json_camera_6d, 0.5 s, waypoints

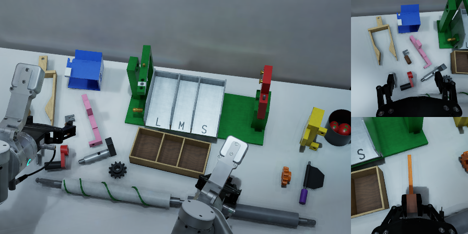R 101 135 1086, 30 -21 93, 90 39 -20, 16. L -240 14 975, 10 -26 96, 99 13 -7, 71. Camera 1043, 0 -49 -87
{"right": {"position": [0.101, 0.135, 1.086], "rotation": [0.326, -0.895, -0.305, 0.897, 0.395, -0.200], "gripper": 0.016}, "left": {"position": [-0.240, 0.014, 0.975], "rotation": [0.104, -0.956, -0.274, 0.989, 0.128, -0.071], "gripper": 0.071}}

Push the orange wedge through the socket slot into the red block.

{"right": {"position": [0.145, 0.104, 1.068], "rotation": [0.181, -0.942, -0.284, 0.961, 0.231, -0.153], "gripper": 0.000}, "left": {"position": [-0.240, 0.014, 0.975], "rotation": [0.104, -0.956, -0.274, 0.989, 0.128, -0.070], "gripper": 0.071}}
